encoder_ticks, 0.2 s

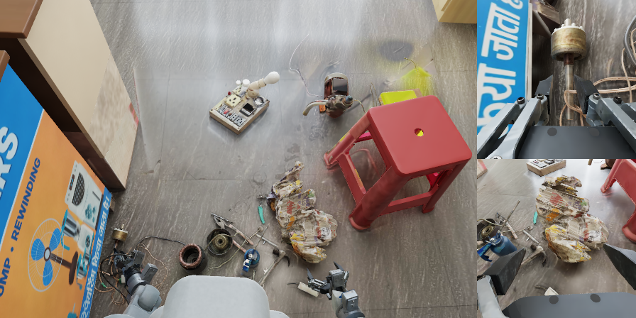R joints -120 53 43 114 31 -3 -11, 296 -325 233, 78 24 -58, 28 -96 -1, 101. L joints 84 -72 -21 -75 15 24 -35, 345 462 62, 65 60 -46, -4 -58 -82, 29. Camera 20 -23 1560, 46 1 -89, 5 -100 2
683,2648,2539,3340,2398,2012,1923,101,2999,1226,1814,1194,2222,2324,1651,29

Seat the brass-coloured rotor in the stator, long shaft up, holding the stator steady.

683,2648,2539,3340,2398,2012,1923,101,2941,1216,1819,1268,2222,2309,1652,28
